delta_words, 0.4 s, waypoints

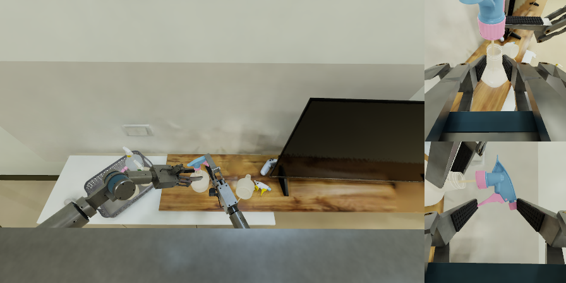R -17 710 419, -42 1 91, -2 -100 0, 78. L -62 800 403, 68 64 37, 48 -1 -88, 34. Base. Camera 1040, 0 81 59, 100 0 0

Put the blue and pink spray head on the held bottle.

R left 1 down 21 away 1 tipaway 0 close 7 L tipaway 0 close 6 B500500500
